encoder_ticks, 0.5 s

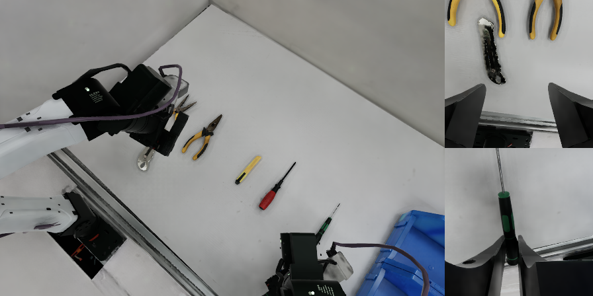R joints 39 86 56 -57 9 57, 189 -150 62, 15 -7 -99, -34 -94 2, 15. L joints -10 75 63 -55 -8 -16, 269 275 138, 40 7 -91, 15 -99 -1, 78. Camera 155 -24 759, 28 24 -93, 63 -77 -1
2487,3026,2690,1403,2148,2701,15,1934,2901,2761,1419,1957,1868,78

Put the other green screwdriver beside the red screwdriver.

2439,3195,2893,1384,2134,2563,0,1934,2901,2761,1419,1957,1868,78
